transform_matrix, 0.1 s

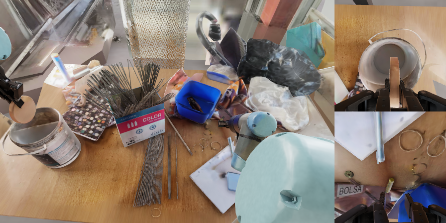R 551 -289 110, 57 4 -82, -3 100 3, 34. L 419 501 346, -1 1 -100, 0 100 1, 16. Camera 54 -40 789, 63 5 -77, 7 -100 0
right matrix: -0.818 -0.034 0.574 0.551 -0.011 0.999 0.043 -0.289 -0.575 0.028 -0.818 0.110; gripper: 0.034
left matrix: -1.000 0.001 -0.006 0.419 0.001 1.000 0.006 0.501 0.006 0.006 -1.000 0.346; gripper: 0.016

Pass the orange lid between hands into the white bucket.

right matrix: -0.818 -0.005 0.575 0.593 0.013 1.000 0.027 -0.291 -0.575 0.029 -0.818 0.072
left matrix: -1.000 -0.001 -0.005 0.419 -0.001 1.000 0.006 0.501 0.005 0.006 -1.000 0.346; gripper: 0.000
